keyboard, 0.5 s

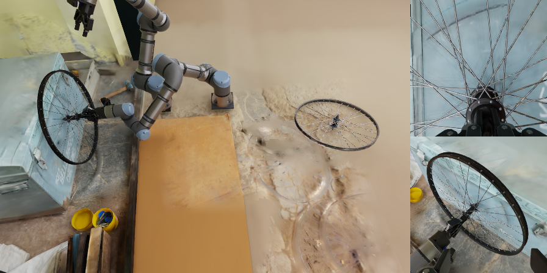R -719 805 1348, -46 78 -42, -67 -1 74, 88. L -833 1214 1134, -99 10 -4, 10 100 1, 13. Camera 1517, -5 79 61, 100 7 0

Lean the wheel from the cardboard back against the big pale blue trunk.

L> r1 x13
